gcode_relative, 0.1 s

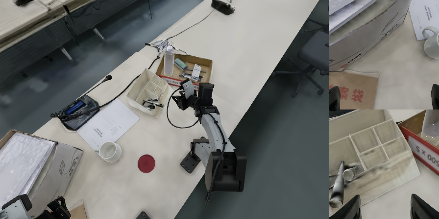R 259 -370 148, 87 -6 -50, -15 -98 -13, 51. L 246 275 294, 57 -10 -81, -17 -98 0, 91. Camera 40 -7 830, 28 -34 -90, -75 -66 1

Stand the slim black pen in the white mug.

T1 G91 G1 X-0.9 Y6.0 Z-2.6 A0.0 B-0.5 C1.0 S45.2
T2 G91 G1 X0.0 Y0.0 Z0.0 A0.0 B0.0 C0.0 S92.0
